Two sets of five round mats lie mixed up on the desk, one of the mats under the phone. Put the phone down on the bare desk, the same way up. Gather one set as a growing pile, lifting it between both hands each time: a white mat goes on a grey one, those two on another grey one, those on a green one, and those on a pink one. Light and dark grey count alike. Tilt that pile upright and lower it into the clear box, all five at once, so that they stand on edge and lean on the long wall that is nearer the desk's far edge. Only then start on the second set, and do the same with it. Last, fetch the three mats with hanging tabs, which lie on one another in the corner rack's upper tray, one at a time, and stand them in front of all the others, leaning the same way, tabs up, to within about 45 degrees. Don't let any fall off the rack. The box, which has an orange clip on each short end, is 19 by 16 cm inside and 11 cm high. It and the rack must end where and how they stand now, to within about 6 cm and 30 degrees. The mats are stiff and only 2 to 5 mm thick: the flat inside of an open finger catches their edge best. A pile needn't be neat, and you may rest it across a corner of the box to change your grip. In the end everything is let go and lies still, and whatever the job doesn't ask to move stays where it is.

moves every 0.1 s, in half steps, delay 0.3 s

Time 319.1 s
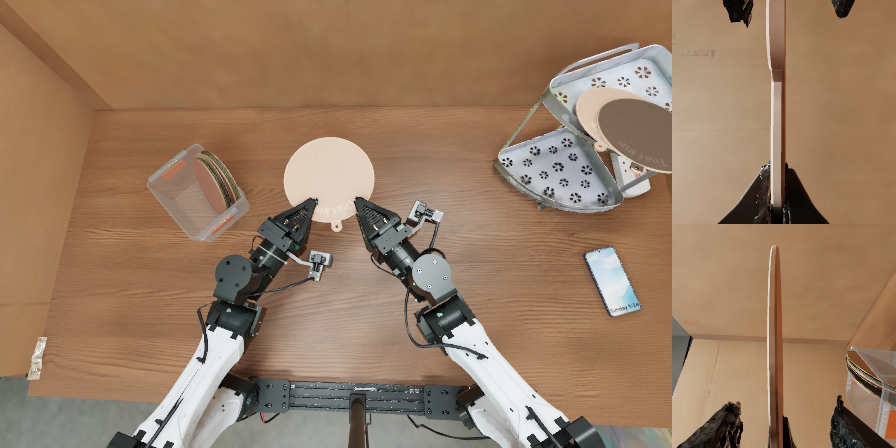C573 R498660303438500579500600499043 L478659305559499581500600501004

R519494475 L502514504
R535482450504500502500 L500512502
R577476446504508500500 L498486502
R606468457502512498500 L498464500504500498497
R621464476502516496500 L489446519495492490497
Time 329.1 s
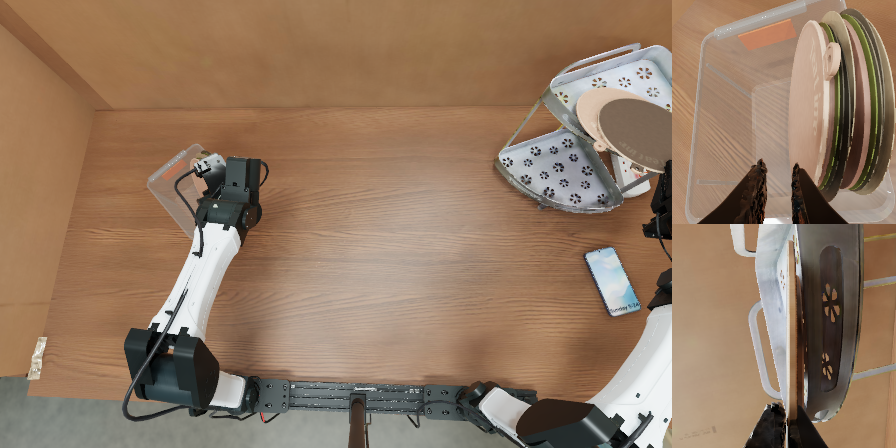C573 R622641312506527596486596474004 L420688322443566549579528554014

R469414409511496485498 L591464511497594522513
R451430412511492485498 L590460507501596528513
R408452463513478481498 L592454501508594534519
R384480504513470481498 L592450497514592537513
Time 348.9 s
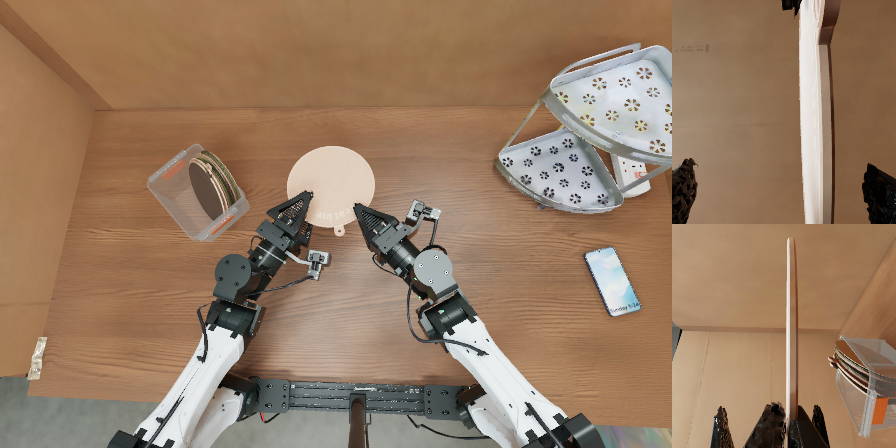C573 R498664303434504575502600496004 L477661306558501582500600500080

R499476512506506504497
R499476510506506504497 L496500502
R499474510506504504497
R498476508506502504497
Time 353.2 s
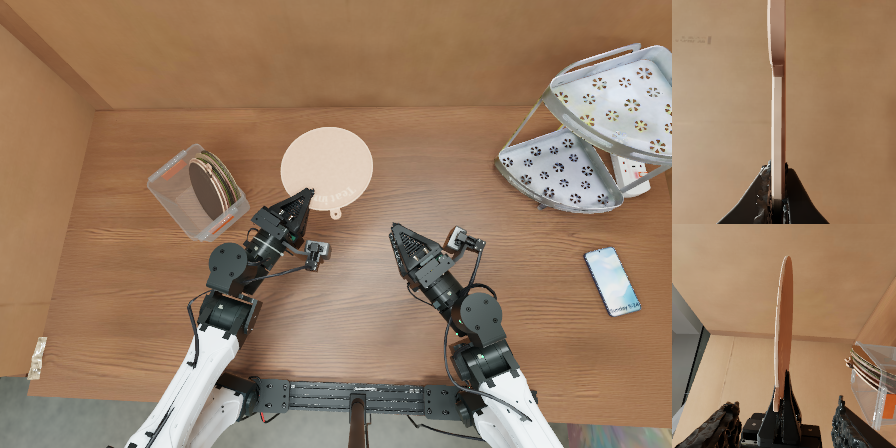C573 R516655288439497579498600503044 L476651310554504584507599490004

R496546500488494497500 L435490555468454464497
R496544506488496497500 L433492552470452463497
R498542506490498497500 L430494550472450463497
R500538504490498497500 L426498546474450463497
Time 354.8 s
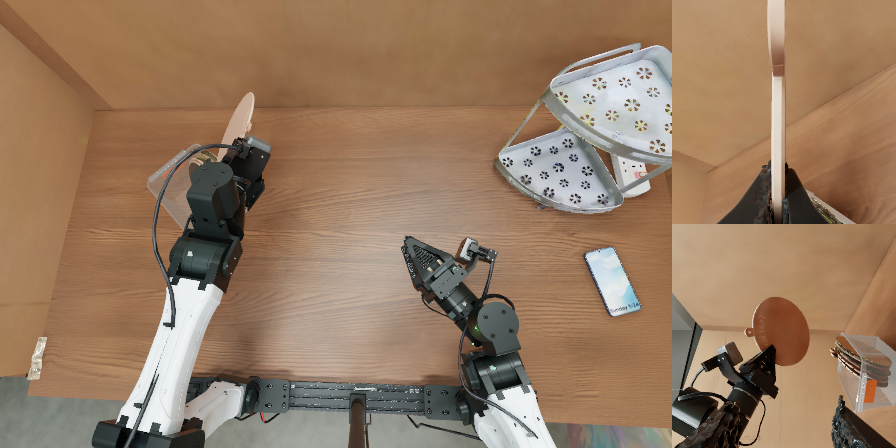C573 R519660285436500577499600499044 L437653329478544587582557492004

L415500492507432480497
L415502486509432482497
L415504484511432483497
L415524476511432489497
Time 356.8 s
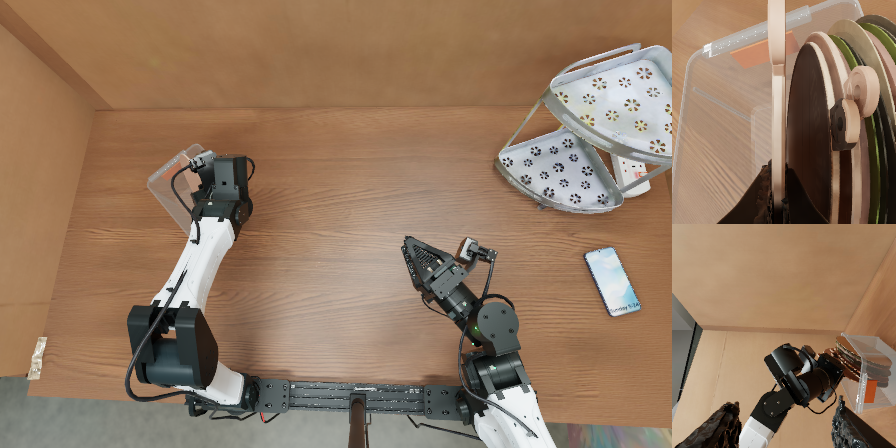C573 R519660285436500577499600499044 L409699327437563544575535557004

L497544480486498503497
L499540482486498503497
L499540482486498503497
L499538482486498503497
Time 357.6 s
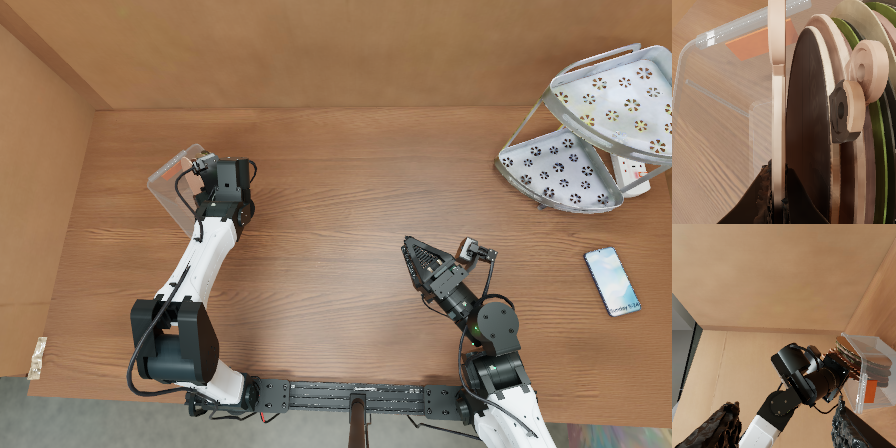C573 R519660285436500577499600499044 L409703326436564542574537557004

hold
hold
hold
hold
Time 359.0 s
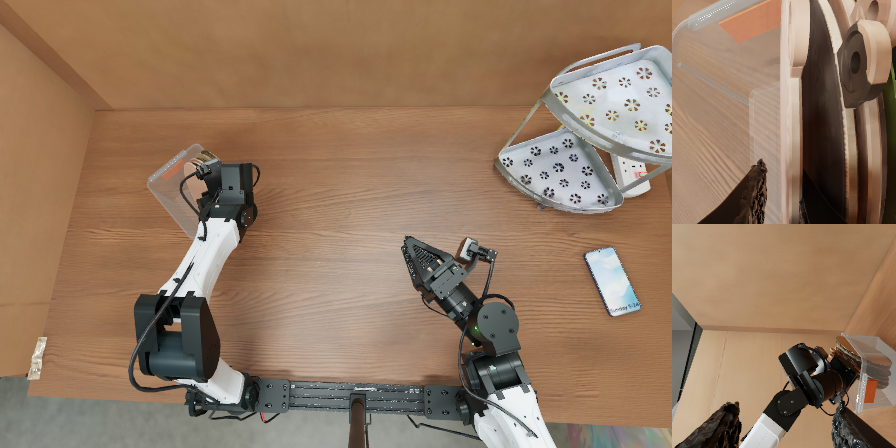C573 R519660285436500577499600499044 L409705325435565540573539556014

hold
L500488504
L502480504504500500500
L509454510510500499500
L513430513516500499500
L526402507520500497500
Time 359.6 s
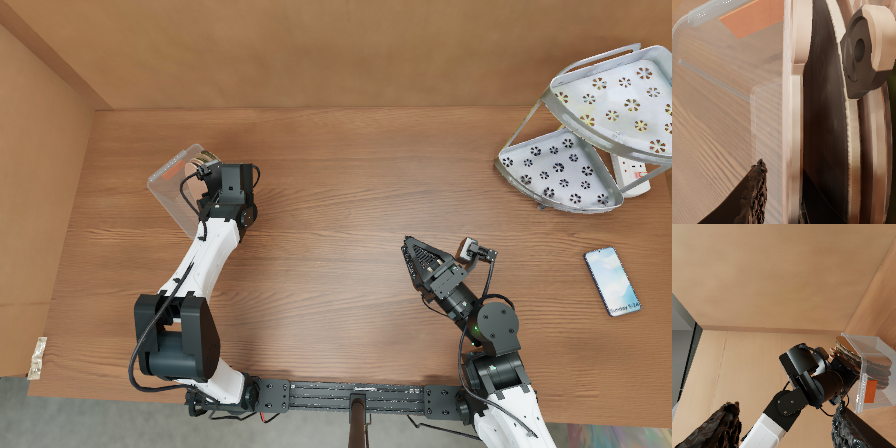C573 R519660285436500577499600499044 L409706324435565539573540555014

L538376502524498497500
L545378484524498497500
L546396468524496499500
L531424474520496499500
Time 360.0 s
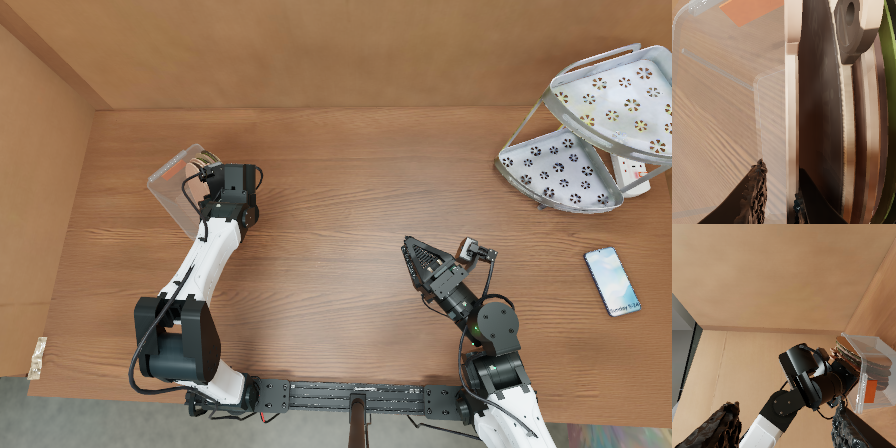C573 R519660285436500577499600499044 L413700320436567537574543552014

L533432470520494497508
L538438460516494497508
L535442470518496497500
L539436472522494495524
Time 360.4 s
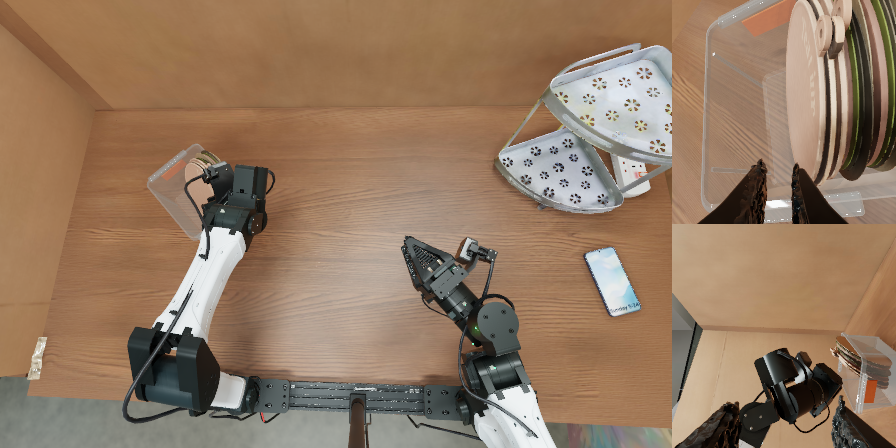C573 R519660285436500577499600499044 L419692314435566538574542552019

L540434462520494495523
L537440474520494495511
L539436478526494493515
L535440476524494493514
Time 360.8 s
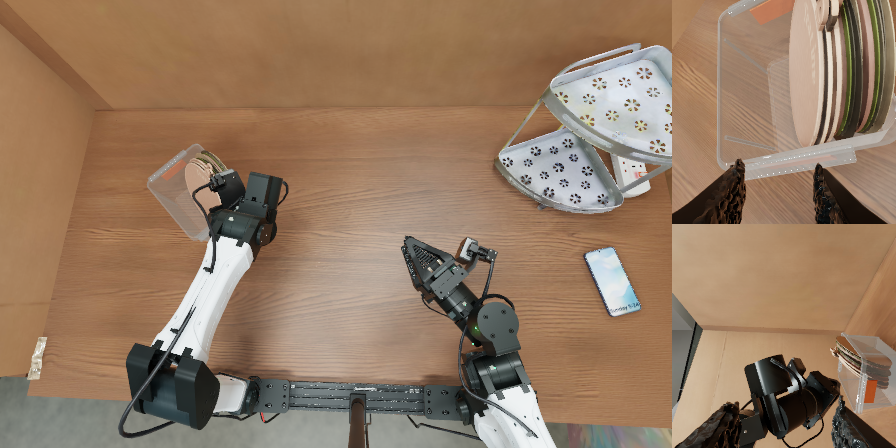C573 R519660285436500577499600499044 L426688306435566538574543551043

L539440476524494493507
L526444491524494493500
L522446495524494493500
L520448495522494493500
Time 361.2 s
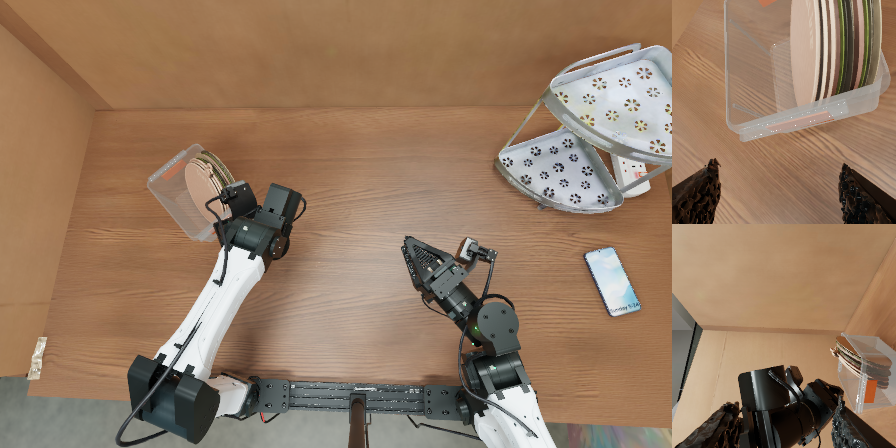C573 R519660285436500577499600499044 L432685301435566538574543552058

L518452497522496493500
L512460503520496493500
L504470506516496495500
L504476506514498495500
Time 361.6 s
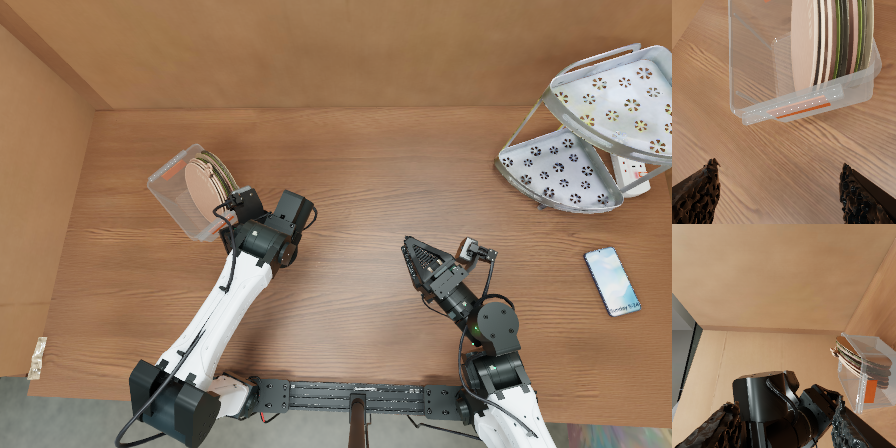C573 R519660285436500577499600499044 L435684299435566539574542553058

L504482508512498497500
L502488504508498500500
L502494504506498500500
L502494504506498500500
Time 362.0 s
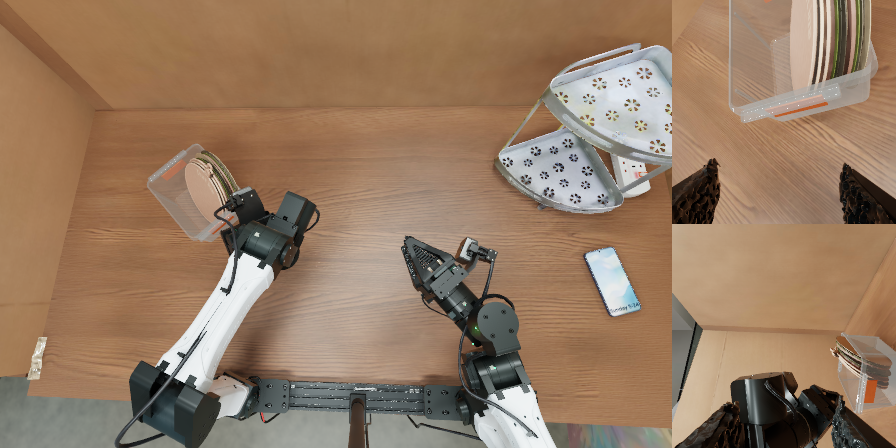C573 R519660285436500577499600499044 L435684298435565539573541554058

L502494504506498500500
L502494504
L502494504
L502492504
L502492504
L502494504
L502494504
L502496504
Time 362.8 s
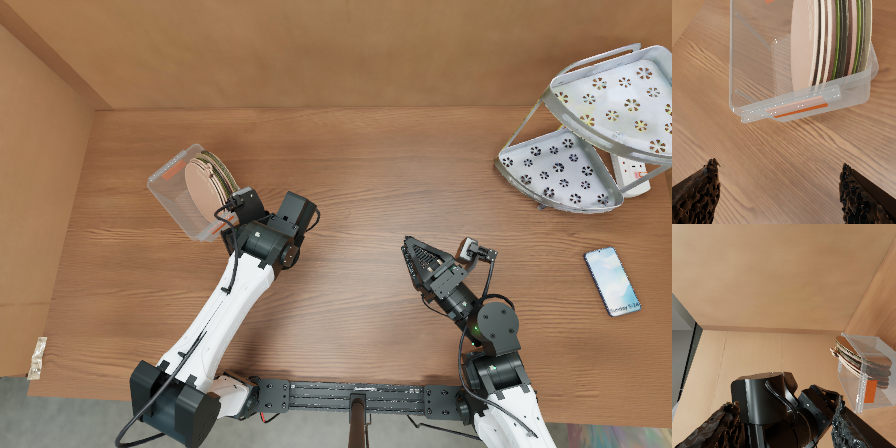C573 R519660285436500577499600499044 L435683299435565539573540555058

L502496504
L502496504
L502496502
L502496502
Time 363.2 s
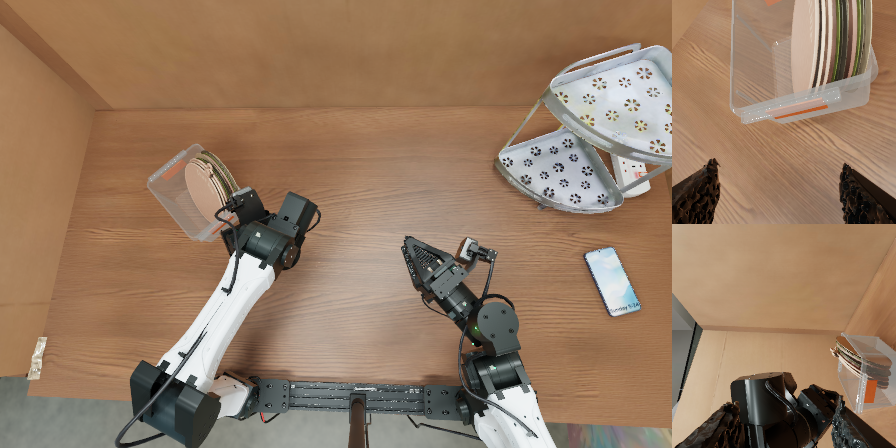C573 R519660285436500577499600499044 L435683299434564539573540556058

L500496502
L500496502
L500496502
hold
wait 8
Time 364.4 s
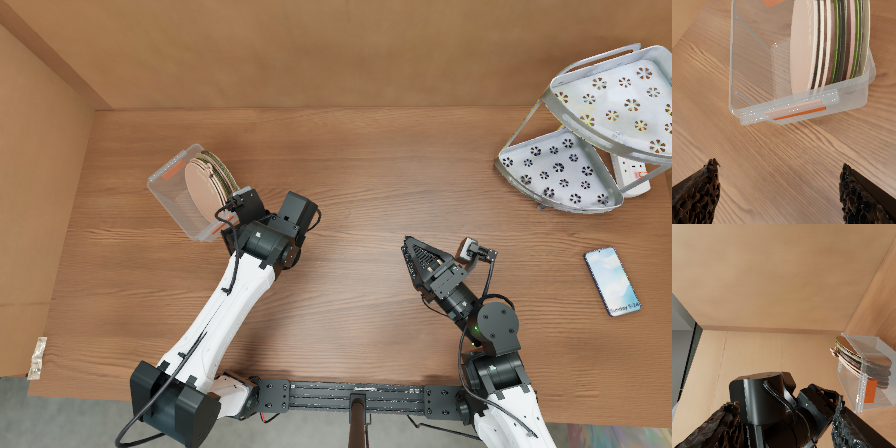C573 R519660285436500577499600499044 L435683299435564540573539556058

hold
hold
hold
hold
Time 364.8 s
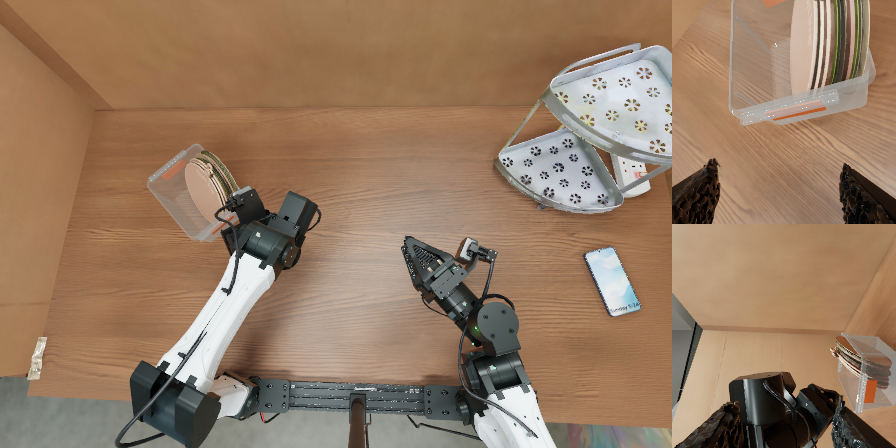C573 R519660285436500577499600499044 L435683299435564540573539556058

done
